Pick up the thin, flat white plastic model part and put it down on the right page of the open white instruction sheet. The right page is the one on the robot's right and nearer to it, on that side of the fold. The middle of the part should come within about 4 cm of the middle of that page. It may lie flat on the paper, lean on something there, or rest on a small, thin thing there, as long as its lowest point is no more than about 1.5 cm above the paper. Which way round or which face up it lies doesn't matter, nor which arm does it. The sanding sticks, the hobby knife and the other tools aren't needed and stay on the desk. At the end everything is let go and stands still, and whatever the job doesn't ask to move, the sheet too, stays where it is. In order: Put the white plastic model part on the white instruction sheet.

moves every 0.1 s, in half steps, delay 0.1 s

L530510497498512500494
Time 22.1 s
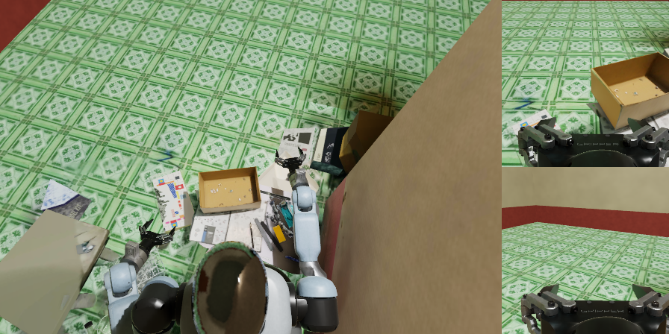C565 R542778407484526595599498517104e558779246 L408782314522558578596501472104e420746170

L557518492496522502494
L546514493496516502495e455468491
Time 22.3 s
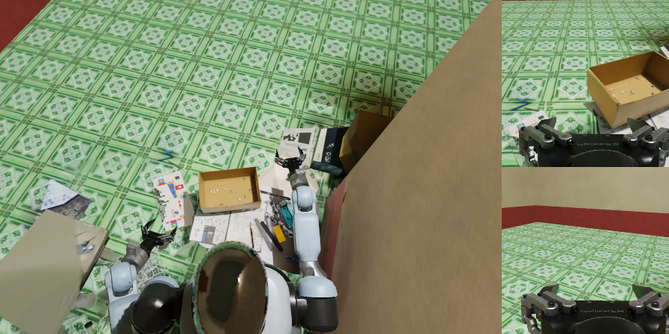C565 R542778407484526595599498517104e558779246 L411784314526559577595501468101e419745170

L548514493496518502490e449466493
L563522487496524502491
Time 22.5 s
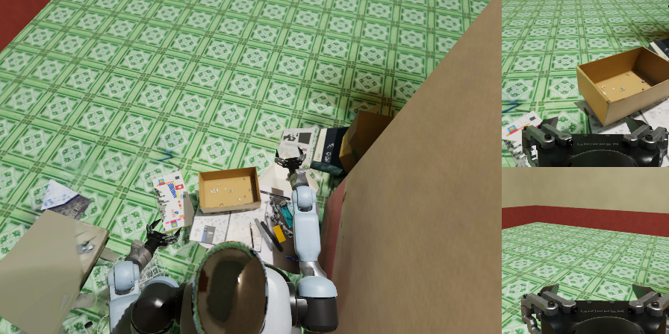C565 R542778407484526595599498517104e558779246 L415785314529560575593502462097e414743169

L571524486496526500494
L571526486494526501490e447484514
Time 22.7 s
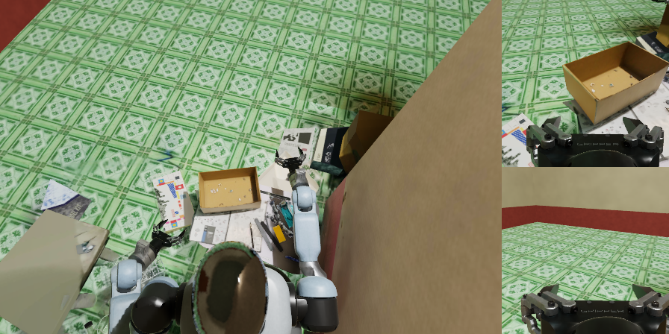C565 R542778407484526595599498517104e558779246 L422787312535561571589502454091e410741170

L571526486494528503491e440484521
L569526485494528503493
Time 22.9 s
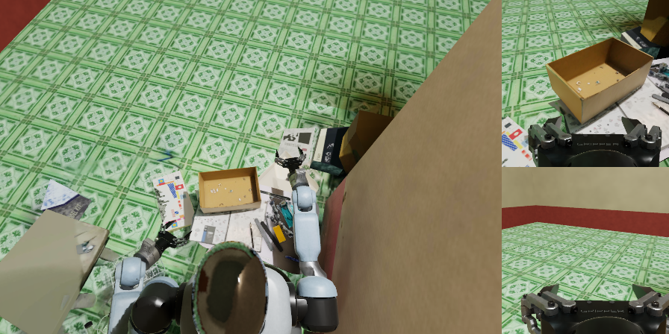C565 R542778407484526595599498517104e558779246 L429789311541563566584502446086e405739171

L569528485494526503490
L569528487496528502491
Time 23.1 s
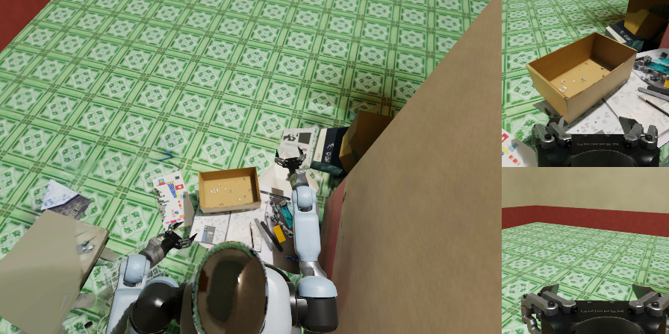C565 R542778407484526595599498517104e558779246 L435792310546564561579501439081e400738173

L569526487496528502494
L565528485496526502490
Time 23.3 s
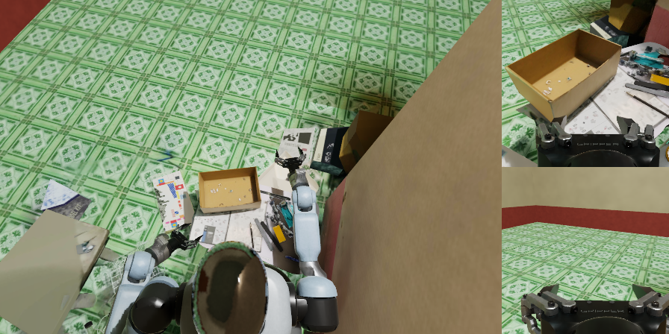C565 R542778407484526595599498517104e558779246 L442795308551566555573501431075e395739177

L569528483494526503491
L567530483494526501493e449506554
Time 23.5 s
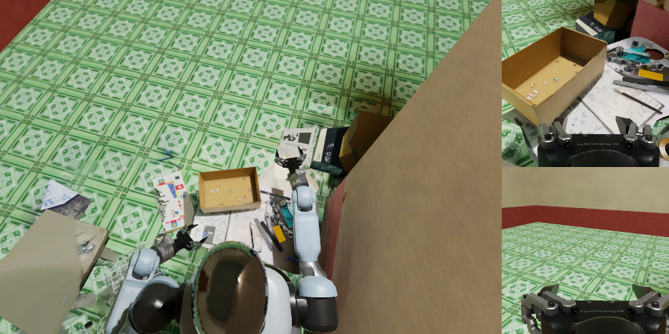C565 R542778407484526595599498517104e558779246 L449798307555567549566501425070e391740181

L567528485496528500489e450510560
L565532483496528502491
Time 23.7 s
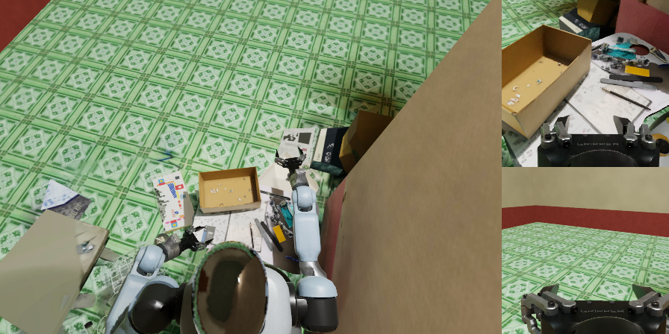C565 R542778407484526595599498517104e558779246 L455801305559568543559500419064e386741186

L565530483496526502494
L564532481494526503490
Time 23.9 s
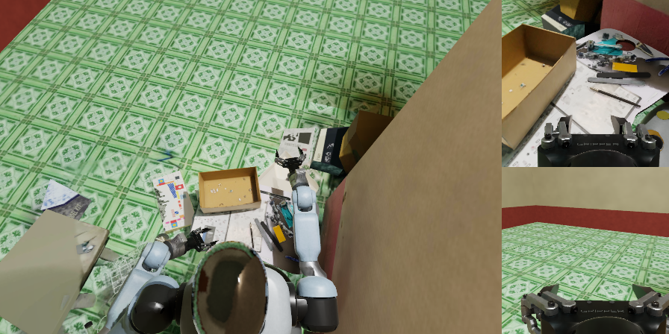C565 R542778407484526595599498517104e558779246 L462804303562569536551499414058e382742192

L564532479494528503491
L560532481496526502494
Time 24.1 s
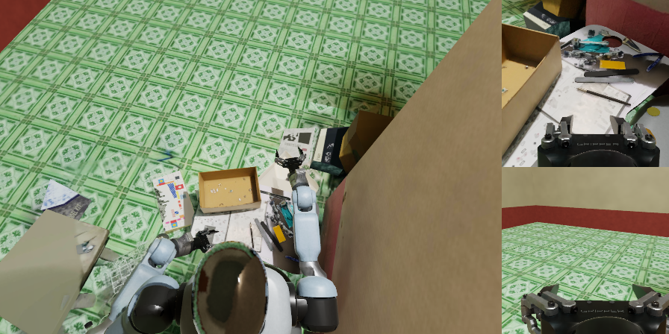C565 R542778407484526595599498517104e558779246 L468807301565571529543498410053e380745198

L560532481496526502490
L562534479494526503491
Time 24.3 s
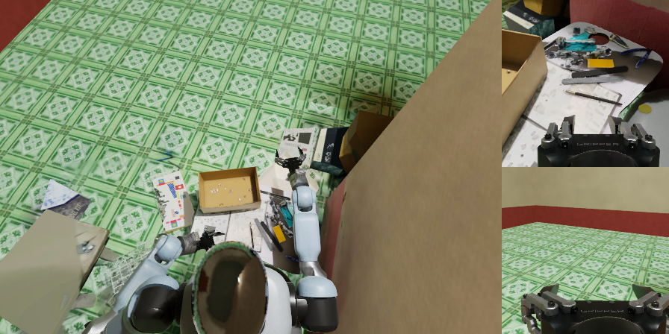C565 R542778407484526595599498517104e558779246 L476811298567572520532497405047e379749206

L560534481494526503493
L560534481496526502490
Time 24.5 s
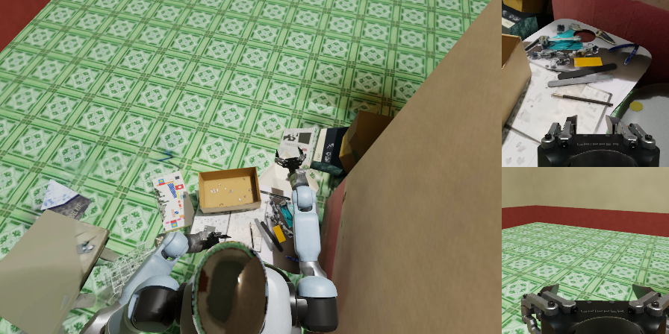C565 R542778407484526595599498517104e558779246 L480814297567573514525495403042e380752211

L562534481496528502491
L562534481494526503494
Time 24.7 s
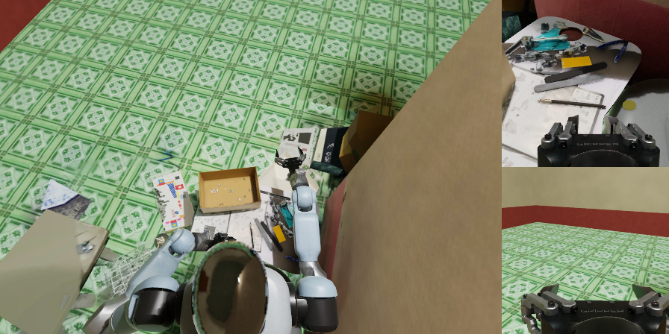C565 R542778407484526595599498517104e558779246 L486818294567574507516494401037e381756218

L560534481496526502500
L560536479496526502500
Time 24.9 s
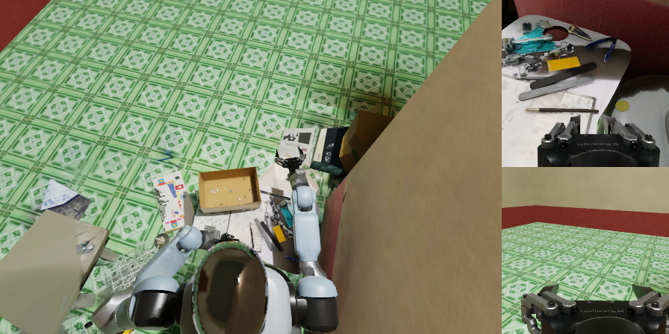C565 R542778407484526595599498517104e558779246 L492821292567575499507493400033e384760224

L558536480494526503500e546540551
L558536480494526503500e551540549
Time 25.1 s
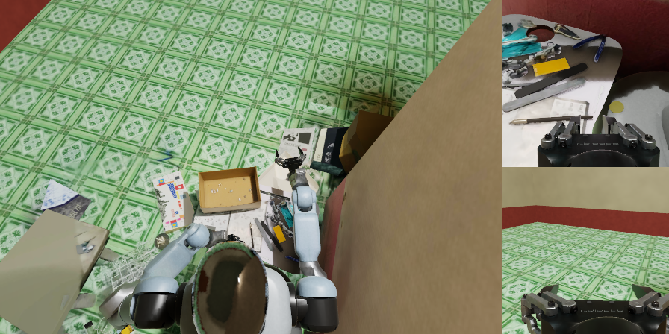C565 R542778407484526595599498517104e558779246 L498825290565575492497491400033e387763230

L554532482496522500500
L544528483496518500500
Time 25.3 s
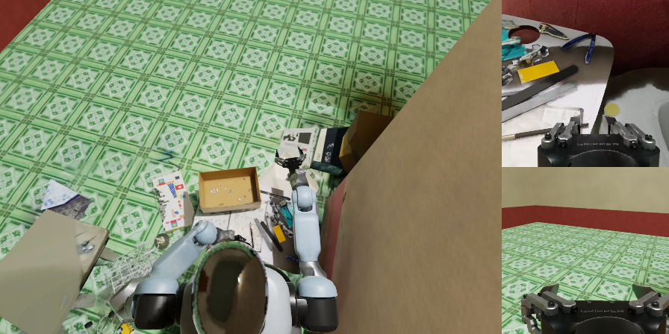C565 R542778407484526595599498517104e558779246 L504828288564575485489489401033e392767235

L533524486496516502500
L521514494498510502500
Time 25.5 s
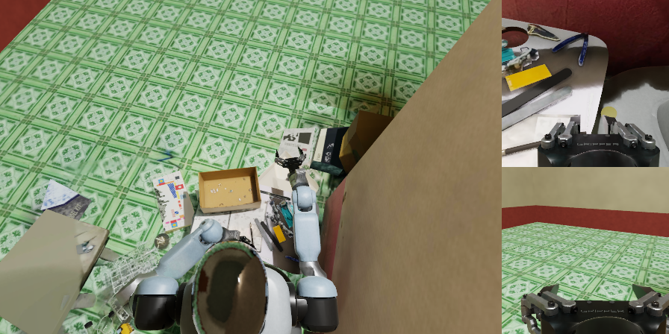C565 R542778407484526595599498517104e558779246 L508831286562576480483488402033e396769238

L518512496500508500500
L517512492500508500500
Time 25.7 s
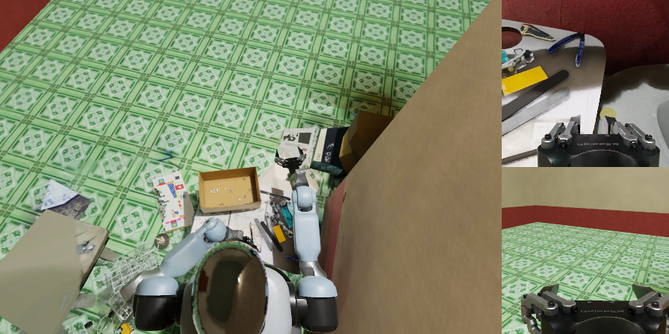C565 R542778407484526595599498517104e558779246 L510832286561576478480487403033e398770241

L517512492498508500500
L515508494498508500500
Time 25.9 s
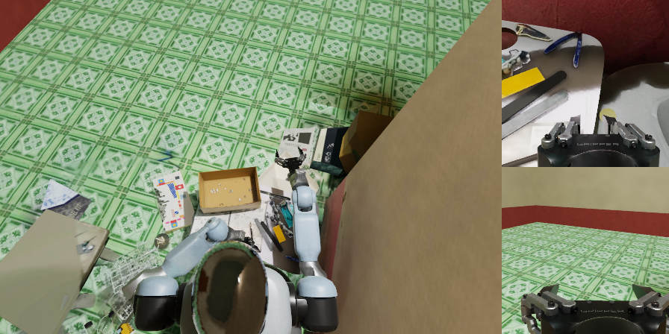C565 R542778407484526595599498517104e558779246 L511833285561576476477487403033e399771242

L512508497
L512506495500504500500
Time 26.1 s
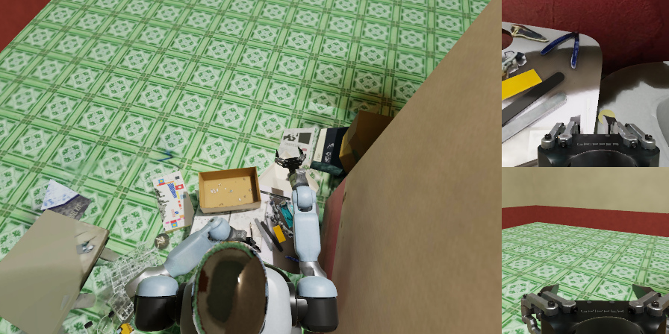C565 R542778407484526595599498517104e558779246 L513834284560576474475486404033e400771244

L512506495500506500500
L512506497
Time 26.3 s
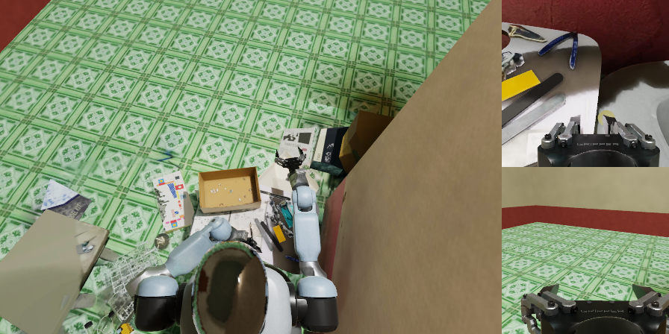C565 R542778407484526595599498517104e558779246 L513835284559576473474486404033e401772244

L510504497500504500500
L506502497e499498514
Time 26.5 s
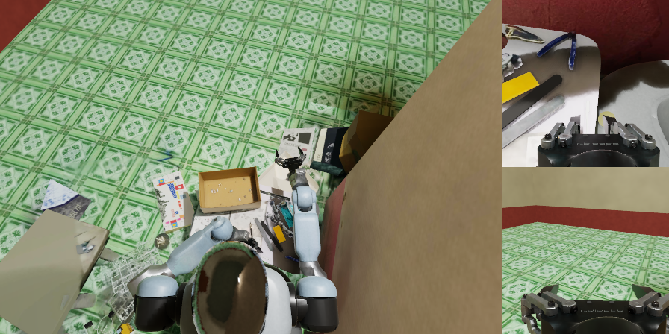C565 R542778407484526595599498517104e558779246 L515836283559576472472486405033e402772246

Le497498512
hold
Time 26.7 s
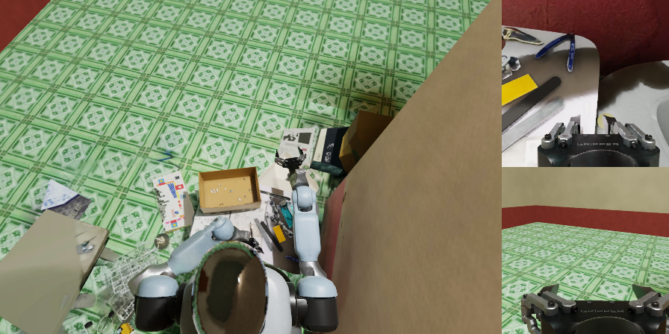C565 R542778407484526595599498517104e558779246 L515835283559575471472486405033e402772246

L496502500
hold
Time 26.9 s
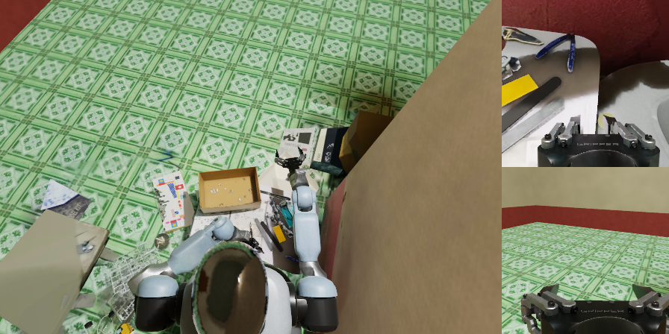C565 R542778407484526595599498517104e558779246 L515835283559576471471486405033e402772247

hold
hold
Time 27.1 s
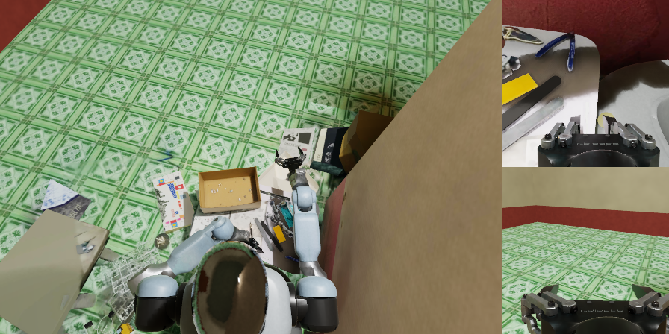C565 R542778407484526595599498517104e558779246 L515835283559576471471486405033e402772247

hold
L504502500
L510504497
L514504497
L514504497498500500494
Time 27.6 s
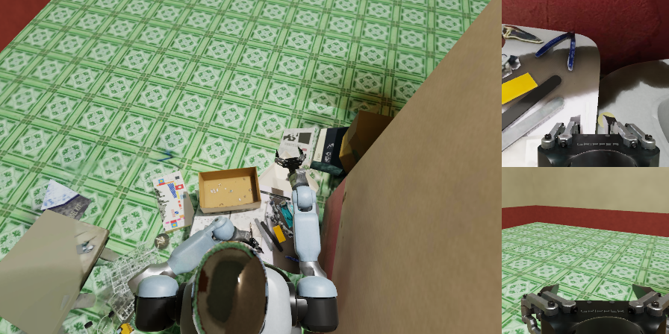C565 R542778407484526595599498517104e558779246 L516836283559576471472486405033e402772247

L514504497498500500494
L514504497500500500494
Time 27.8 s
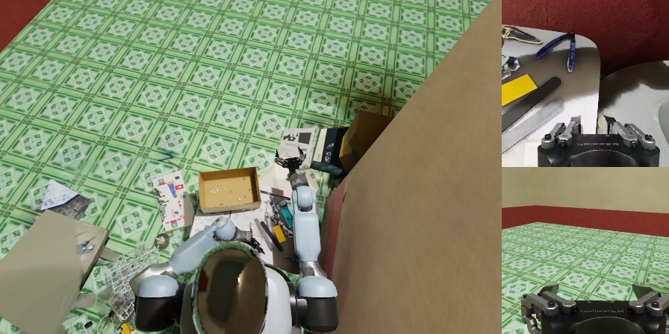C565 R542778407484526595599498517104e558779246 L517837283559576471472486405030e403772247

L514504497500500500494
L512504497500500500495
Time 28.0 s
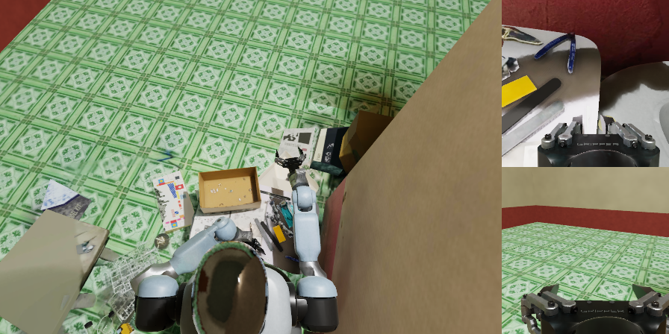C565 R542778407484526595599498517104e558779246 L518837283558576471472486405026e404773247

L512504497
L514506497
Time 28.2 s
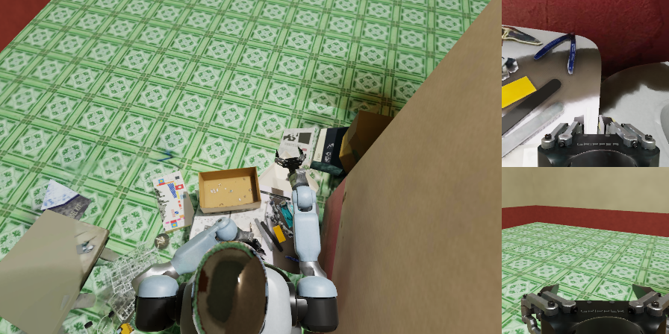C565 R542778407484526595599498517104e558779246 L519837282558576471472486405023e405773247

L514506497
L512506497
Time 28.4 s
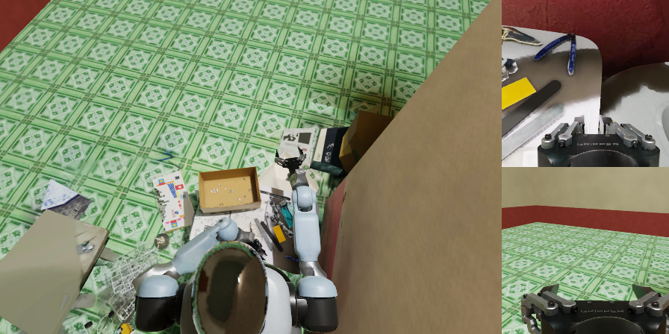C565 R542778407484526595599498517104e558779246 L520838282558576471472486405023e405773247

L512506497500500500495
L512508497500500500495
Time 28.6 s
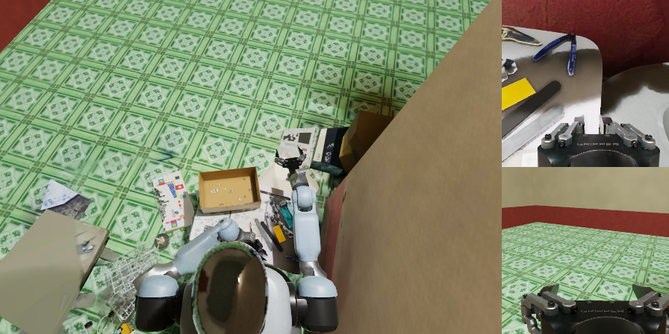C565 R542778407484526595599498517104e558779246 L520839282558576471472486405022e406774247

L510508497
L508510497
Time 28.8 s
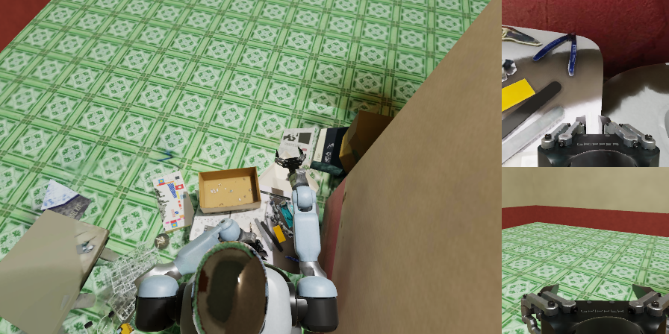C565 R542778407484526595599498517104e558779246 L521840282558576471472486405019e407774247

L508512497
L506508495
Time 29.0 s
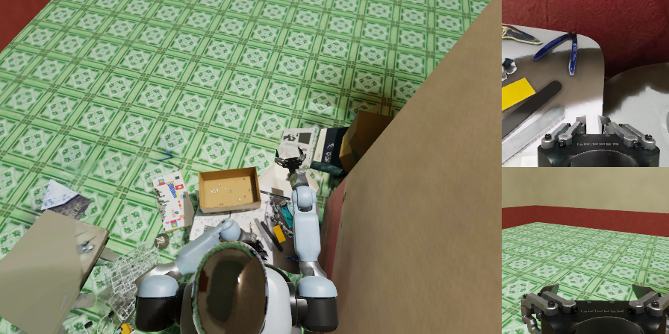C565 R542778407484526595599498517104e558779246 L522841282558576471472486405018e407774247

L504506496
L504504498
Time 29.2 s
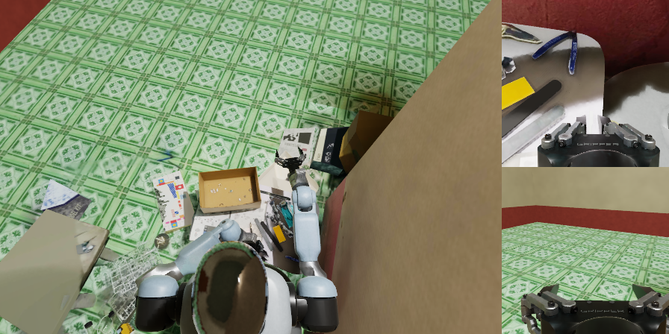C565 R542778407484526595599498517104e558779246 L522841282558576471472486405018e408774247

L504506498
L504506498
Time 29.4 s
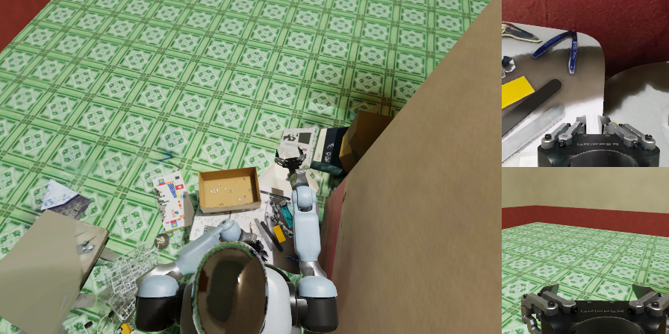C565 R542778407484526595599498517104e558779246 L522842282558576471472486405018e408774247

L504506498
L500500500
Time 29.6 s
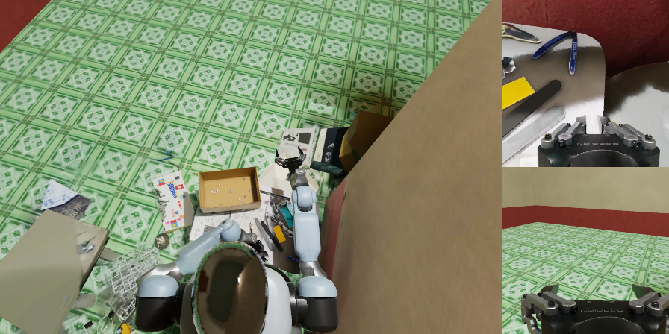C565 R542778407484526595599498517104e558779246 L522842282558576471472486405018e408774247

L500500500
hold
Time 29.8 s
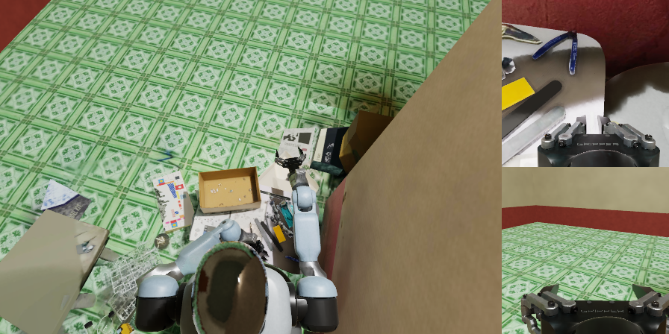C565 R542778407484526595599498517104e558779246 L522842282559576471472486405018e408774247

hold
L500504500
L500506500
L500506500500500500494
L500504500500500500494
L498504498500500500491
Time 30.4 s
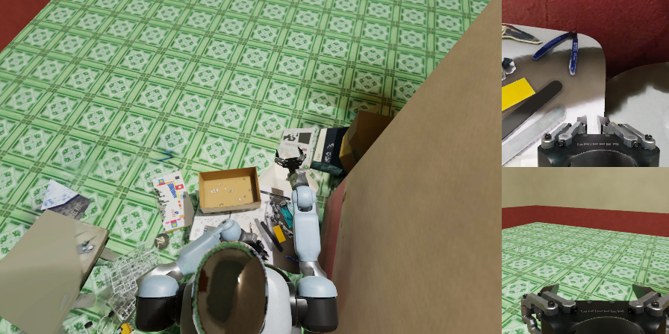C565 R542778407484526595599498517104e558779246 L523842282559576471472486405015e408774247

L498504498500500500492
L500504498500500500494
